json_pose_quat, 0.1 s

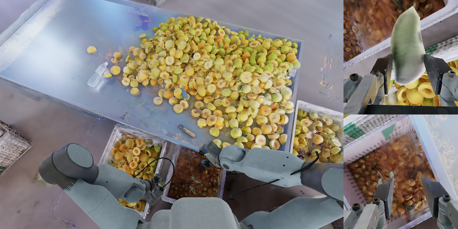R 339 -87 483, 22 24 -95, 75 -66 0, 37. L 244 156 353, 26 -30 -92, -65 64 -40, 38. Camera 73 59 1528, 46 2 -89, 0 -100 -2
{"right": {"position": [0.339, -0.087, 0.483], "rotation": [0.065, -0.899, -0.406, -0.151], "gripper": 0.037}, "left": {"position": [0.244, 0.156, 0.353], "rotation": [0.064, -0.375, 0.905, -0.193], "gripper": 0.038}}

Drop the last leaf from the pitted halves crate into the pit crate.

{"right": {"position": [0.375, -0.090, 0.490], "rotation": [0.071, -0.900, -0.402, -0.155], "gripper": 0.038}, "left": {"position": [0.249, 0.121, 0.351], "rotation": [0.062, -0.326, 0.924, -0.190], "gripper": 0.000}}
